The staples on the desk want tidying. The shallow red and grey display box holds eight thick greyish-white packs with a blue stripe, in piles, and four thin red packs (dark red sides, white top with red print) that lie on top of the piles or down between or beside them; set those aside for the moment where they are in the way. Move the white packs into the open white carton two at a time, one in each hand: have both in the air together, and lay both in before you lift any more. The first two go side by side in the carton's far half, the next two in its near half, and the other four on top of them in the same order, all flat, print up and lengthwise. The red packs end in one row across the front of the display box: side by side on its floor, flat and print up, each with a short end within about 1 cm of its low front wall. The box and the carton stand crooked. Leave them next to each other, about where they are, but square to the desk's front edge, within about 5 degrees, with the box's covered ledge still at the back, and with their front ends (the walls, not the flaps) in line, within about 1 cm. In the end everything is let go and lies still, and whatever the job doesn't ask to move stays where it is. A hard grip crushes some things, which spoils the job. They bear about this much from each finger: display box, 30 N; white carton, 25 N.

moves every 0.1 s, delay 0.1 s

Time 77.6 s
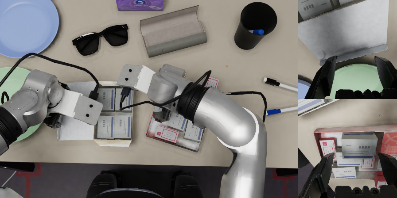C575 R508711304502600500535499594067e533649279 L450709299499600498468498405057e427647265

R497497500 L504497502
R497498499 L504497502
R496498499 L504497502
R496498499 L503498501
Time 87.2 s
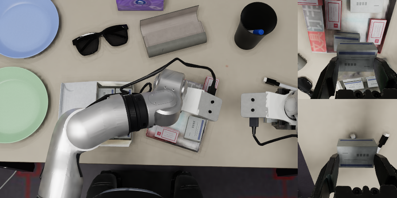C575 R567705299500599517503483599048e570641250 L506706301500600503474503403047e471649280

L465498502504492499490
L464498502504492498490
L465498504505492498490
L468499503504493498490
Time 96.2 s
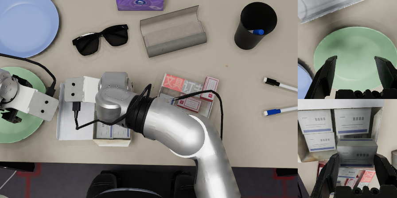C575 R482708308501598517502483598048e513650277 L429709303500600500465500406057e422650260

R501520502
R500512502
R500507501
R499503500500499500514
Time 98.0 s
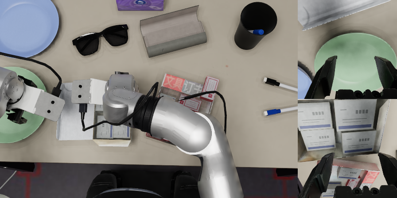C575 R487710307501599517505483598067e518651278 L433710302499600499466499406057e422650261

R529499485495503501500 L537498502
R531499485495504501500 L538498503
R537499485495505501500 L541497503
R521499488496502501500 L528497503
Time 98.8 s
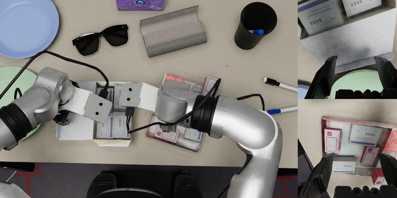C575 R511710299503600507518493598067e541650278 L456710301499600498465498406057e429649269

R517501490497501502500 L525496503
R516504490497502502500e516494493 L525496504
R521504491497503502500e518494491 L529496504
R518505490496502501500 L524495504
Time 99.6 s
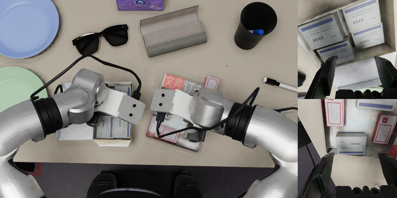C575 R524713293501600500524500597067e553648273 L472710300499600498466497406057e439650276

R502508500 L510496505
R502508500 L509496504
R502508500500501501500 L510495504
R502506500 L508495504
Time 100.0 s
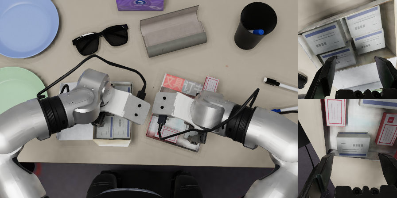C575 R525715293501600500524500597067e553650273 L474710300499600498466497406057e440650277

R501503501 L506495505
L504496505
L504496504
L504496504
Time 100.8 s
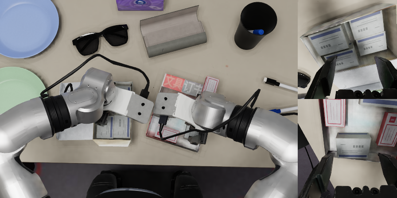C575 R525717293500600500524500597067e554651272 L475709301499600499466499406057e441650277

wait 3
R499505498
R498509496500501500500
R497513496
R496514497
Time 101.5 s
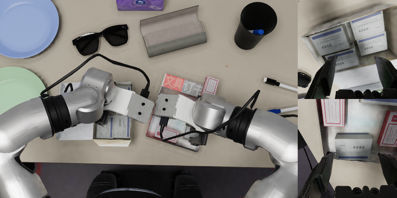C575 R526719292501600500525499597067e554652272 L475709301500600500466499406057e442650277

R497509499
R497504500
R498500500
hold
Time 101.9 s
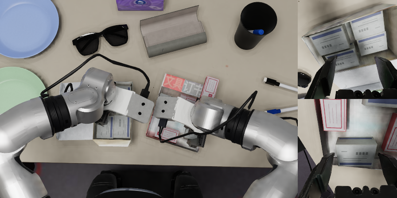C575 R525722292500600500526500597067e554654272 L475709301500600500466499406057e442650277

R498500499500499500471
R498500499500499500471
R499500499499500500483
R499500499499500500491
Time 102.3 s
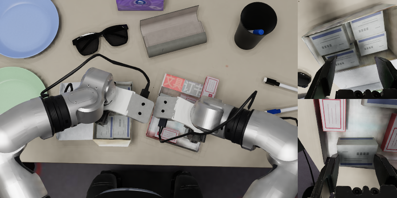C575 R525722292500600501526499597048e553654273 L475709301500600500466499406057e442650277

R499500499499500500491
R499500499500500500491
R499499499
R500498500
R500484500
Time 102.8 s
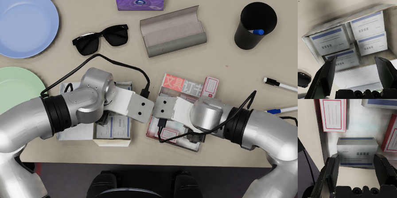C575 R525722292500600500526500597048e553654273 L475709301500600500466499406057e442650277

R500471500
R501460499
R503459498499499501490
R503470498
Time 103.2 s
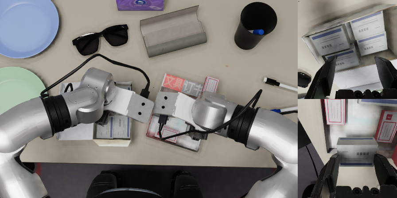C575 R525712293501600501526499597048e554648272 L475709301500600500466499406057e442650277

R517483498496496501490 L505500501500500500510
R532493499494493500490 L510500501500500500510
R531495502496494500490 L509499502500500500506
R530499500495491500490 L517499505
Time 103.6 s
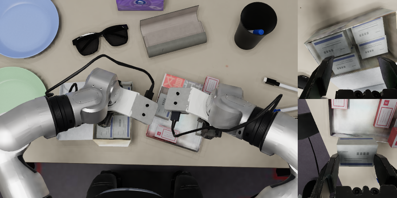C575 R531705292499600496522504597048e558642267 L478709301500600500464499407066e444650278

R535500500494491500490 L527499506
R543500502495490500490 L534500507
R540500502495490500490 L535499508500497500500
R536500501495491500490 L536499509500497500500
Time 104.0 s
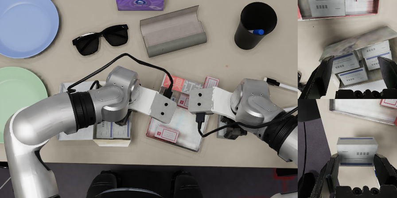C575 R543705291498599488511512599048e563641262 L488710302500600500462500407066e453651281

R533501501495492499490 L536498510501497500500
R523500501497495499490 L522498508501497500500
R514500501498497499490 L517502508501497500500
R508500500 L515506507
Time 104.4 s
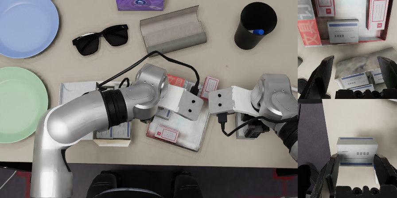C575 R552705291499599483502517599048e565641260 L500709303500600500464500407066e465653281

R506501500 L517509506
R505501500 L512508507
R505500500 L508507506
R504500500 L503508505
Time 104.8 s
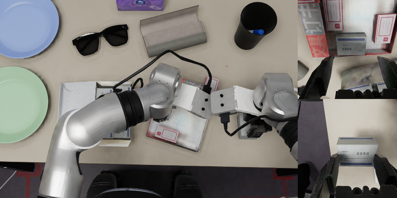C575 R553705291499598482501518598048e565642260 L507711304501600500464500407066e471655280

R504500500 L498510504
R504500500 L496511503
R503500500 L497511502
L497511502
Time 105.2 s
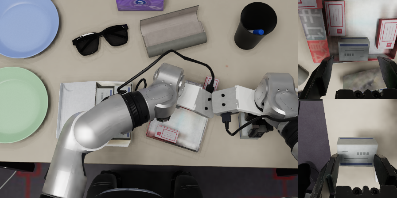C575 R553705291500598483502517598048e565642259 L509714304501600499465500406066e474657280

L497510502
L496507503
L496505503
L496503502
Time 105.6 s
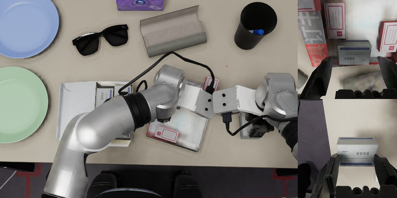C575 R554705291500598482502518598048e565642259 L509716304501600499465500406066e474659279

L496503501
L496503501
L496503501
L496502501
L497502501
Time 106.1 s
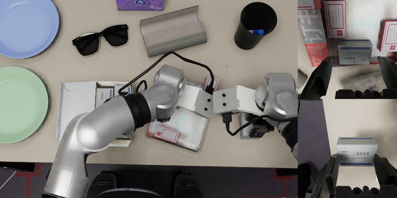C575 R554705291500598482502518598048e565642259 L508717304500600500465500406066e474659279

L498501501
hold
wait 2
R510500500 L499504501
R520500500 L499509501
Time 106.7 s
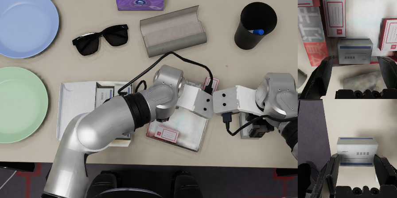C575 R554705291500598482502518598048e565642259 L508717305500600500465500406066e474660279

R517500500 L499513501500499500500
R508500500 L501515501
L501510501
L501504501
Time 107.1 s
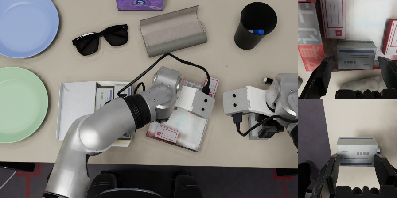C575 R559705290500598483502518598048e566642258 L507721305500600499467499406066e475662279

hold
hold
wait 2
L501500500500501500472
L501500500500500500472
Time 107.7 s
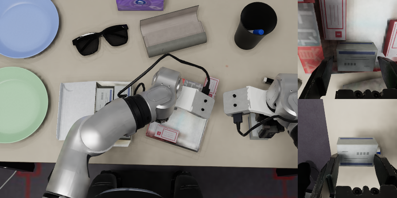C575 R559705290500598482502518598048e566642258 L507722305500600500466500406061e475663279

L500500499500500500483
L500500499500500500491
L501500499499500500491
L500500499499500500491
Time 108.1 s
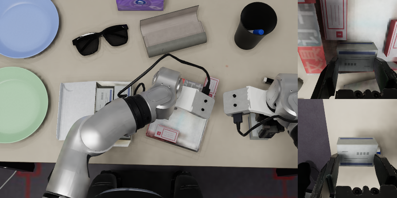C575 R559705290500598482502518598048e566642258 L507722305500600500466500406047e475663279

L500498499
L500497499
L500482500
L501467501
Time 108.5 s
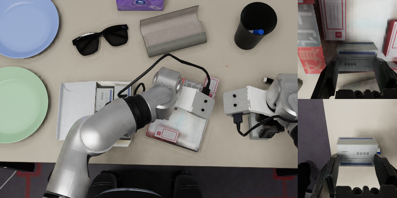C575 R559705290500598482502518598048e566642258 L507721305499600500466500406047e475662279

L499458499
L497458496499498499490
L497473496
L486486491496495500490
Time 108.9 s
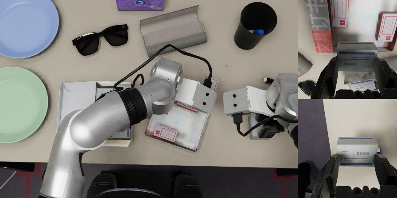C575 R559705290500598482502518598048e566642258 L506708306499600501467501406047e472654280

Re497495502 L474493487494492500490
Re497495502 L474494488495492500490
L475496485495493500490
R499502499 L472497485495492500490
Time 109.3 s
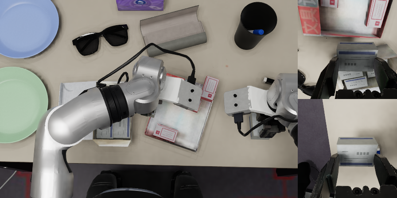C575 R559705290500598482502518598048e566641258 L497706303498600495475495403047e464651281

R498500502 L465497485495490500490
R498499502 L469500483494491500490
R499498502 L474501484495493499490
L479500488496494499490
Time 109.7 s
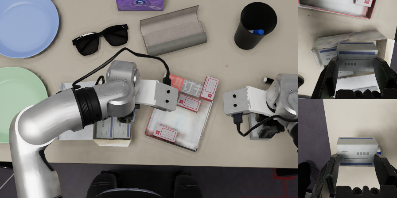C575 R559705290500598482502518598048e566641258 L485705299497599489486489402047e453649280

L484499490496495499490
L488500492497496499490
L491500494497497499490
L492500495498497499490
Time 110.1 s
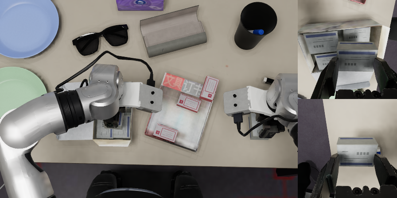C575 R559705290500598482502518598048e566641258 L478706296498599486492486401047e447649279

L494500496
L494501495498498499490
L494501496498498499490
L493501496498497499490
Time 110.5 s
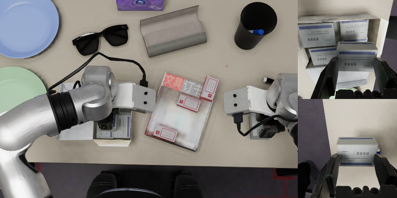C575 R559705290500598483502517598048e566641258 L475706295498599485495484401047e444649278

L495500496
L498500497
hold
hold
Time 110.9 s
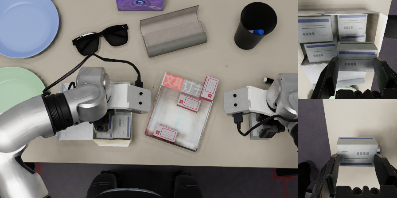C575 R559705290500598483502517598048e566641258 L473706294498599483497483401047e442649277

hold
L499504498
L498507497
L497513497
L497517498
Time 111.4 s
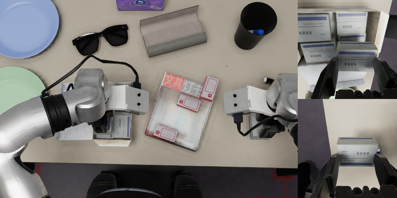C575 R559705290500598482502518598048e566641258 L472708293499598483498483402047e442650277

L497517498
L498514499
L499508500
L500503501
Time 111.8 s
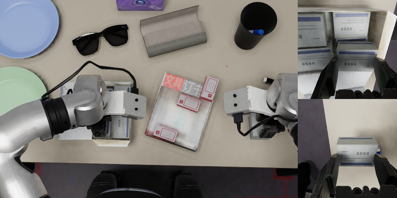C575 R559705290500598482502518598048e566641258 L471714292499598482498482402047e441654277

R498500500 L500500502501499500514
R497500500 L500500502500499500510
R483501500 L500500501500500500506
R469501500
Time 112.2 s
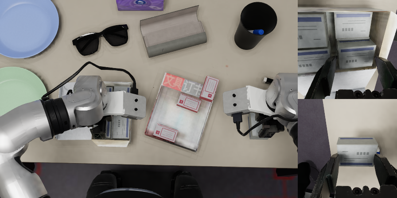C575 R558705291500598482502518598048e565641259 L471714292499598482498482402057e440654277

R459500500 L501495501
R457499500 L501490502
R459500500 L501486503
R459500500 L498490503
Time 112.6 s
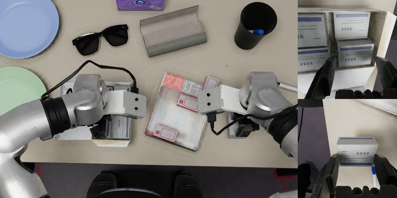C575 R545705291500598482501518598048e561640264 L471712292499598482497482402057e440653277

R458499500 L495494502
R459498501 L494496502
R459498501 L485496502503502500500
R459498502 L475497502504504500500
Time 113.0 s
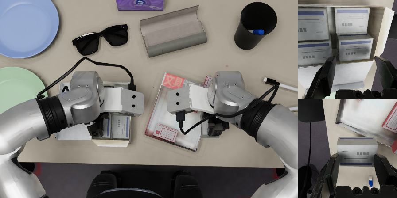C575 R530706291501598482501518598048e553640270 L470710293499598482498482402057e439651276

R460498503 L469498502505505500500
R459497503 L467499501505507500500
R459497503 L463499501505507500500
R459497504 L462499500505507500500
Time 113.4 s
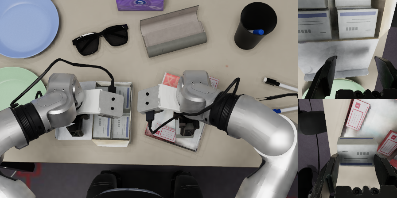C575 R516706292501598481500519598048e543642276 L458710294499599487495487401057e431650270

R460497504502502501490 L462499500505507500500
R459496504502502501490 L461500500505508500500
R460496504 L461501499504507500500
R464497505 L465501500504506500500
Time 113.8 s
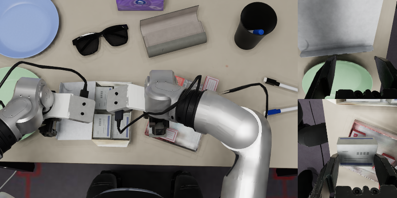C575 R501706293501598482500518598048e531644279 L444709294500600494488494401057e423649262

R470498505501503501490 L471501500503505500500
R475498505 L476501500502505500500
R480498505 L481501500502504500500
R484497505 L484501500
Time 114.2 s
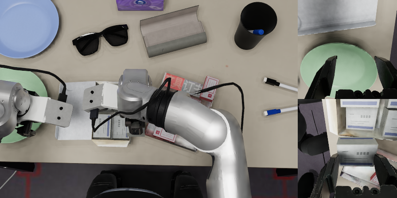C575 R490706293500598481502519598048e521645278 L435709295500600498482498402057e420649256

R489498505 L488501500
R491498505 L491501499
R492499505 L493501499500500500500
R493499505 L494501499
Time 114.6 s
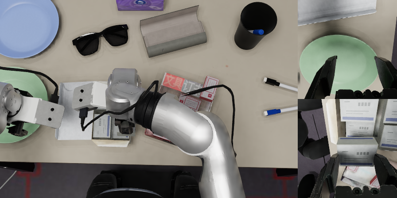C575 R485706293500598481502519598048e516647278 L431709295500600499480499402057e419649254

R494499505 L494501499500500500500
R494499505 L494501499
R496500505 L495502499
R499499506 L496502499
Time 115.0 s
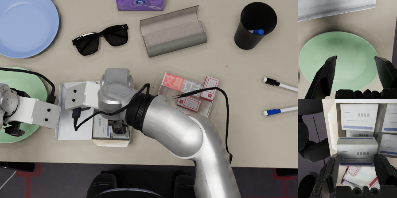C575 R482706293499598481502519598048e513647277 L430709296500600500480500402057e419649254

R502499506 L497502499
R502499504 L498501499
R502499504 L498501498
R502499504 L499501498
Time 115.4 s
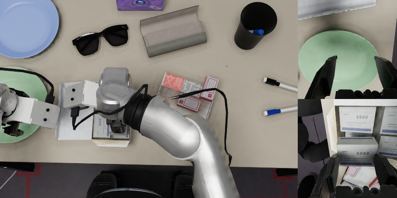C575 R482706294499598482502518598048e512648276 L429709296500600500480500402057e419649254

R503499504 L499501499
R502500502
hold
hold
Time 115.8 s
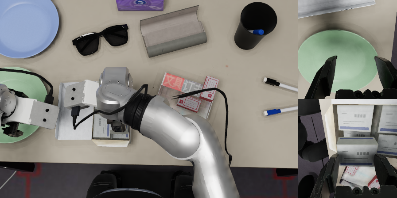C575 R482706294500599483502517598048e512648276 L429709295500600499480499402057e418649254

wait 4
R499500500
R498500499
R498502499
R497503499
R498511499
R499518498
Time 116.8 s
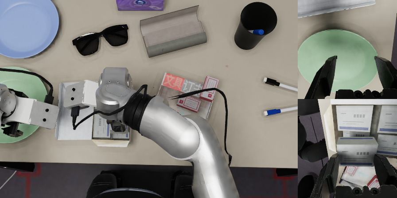C575 R482707295500599483503517599048e512649276 L429709295500600499480499402057e418649254

R499521497
R499519497
R499512498
R499506499
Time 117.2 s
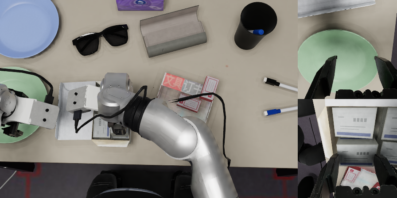C575 R482713294500599483503517599048e511652276 L429709295500600499480499402057e418649254

R499502499
R499502499
R499502499499500500514
R499502498499500500510
